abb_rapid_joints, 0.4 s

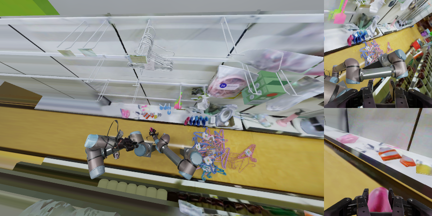R joints 149 36 43 -229 -108 -175, 311 339 181, 68 54 -49, 65 -75 8, 44. L joints 33 -169 115 -77 -112 -214, 53 253 1131, 0 -71 -71, -51 -61 61, 36. Camera 81 2 1898, 37 10 -92, 11 -99 -6
T_ROB_R: MoveAbsJ [148.9,36.1,43.2,-229.1,-107.8,-174.5], vmax, fine, tool0;
T_ROB_R: g_MoveTo 44.0;
T_ROB_L: MoveAbsJ [33.0,-169.0,115.3,-76.6,-112.3,-214.2], vmax, fine, tool0;
T_ROB_L: g_MoveTo 36.4;

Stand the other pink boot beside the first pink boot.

T_ROB_R: MoveAbsJ [148.4,35.2,44.9,-230.3,-107.0,-174.9], vmax, fine, tool0;
T_ROB_R: g_MoveTo 44.2;
T_ROB_L: g_MoveTo 36.8;
